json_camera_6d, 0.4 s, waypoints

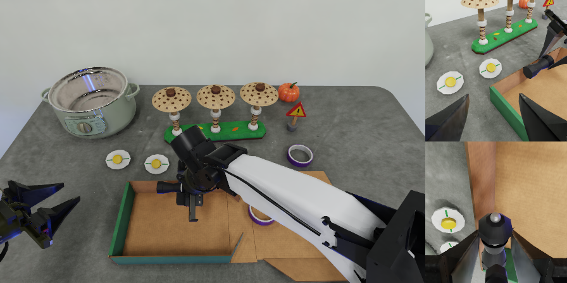R -75 112 593, -39 33 86, 1 93 -36, 30. L -282 102 464, 52 -29 80, 82 43 -37, 49. Camera 605, 0 -65 -76
{"right": {"position": [-0.075, 0.112, 0.593], "rotation": [0.920, 0.132, 0.369, 0.010, 0.934, -0.358], "gripper": 0.030}, "left": {"position": [-0.282, 0.102, 0.464], "rotation": [0.239, -0.853, -0.463, 0.822, 0.431, -0.371], "gripper": 0.049}}

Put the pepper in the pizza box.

{"right": {"position": [-0.076, 0.121, 0.600], "rotation": [0.917, 0.137, 0.374, 0.007, 0.933, -0.359], "gripper": 0.023}, "left": {"position": [-0.282, 0.102, 0.464], "rotation": [0.239, -0.854, -0.463, 0.822, 0.432, -0.372], "gripper": 0.050}}
